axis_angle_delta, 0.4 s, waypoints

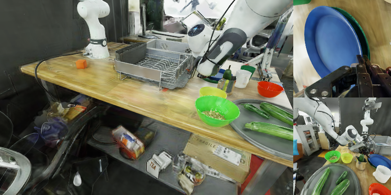R 758 -147 44, 17 -62 -77, -14 76 -64, 4. Camera 193 541 407, 75 -39 -54, -45 -89 2

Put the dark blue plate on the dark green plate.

position: 0.0 -0.1 0.1; rotation: -0.22 -0.75 -0.62 1.0; gripper: 1.7
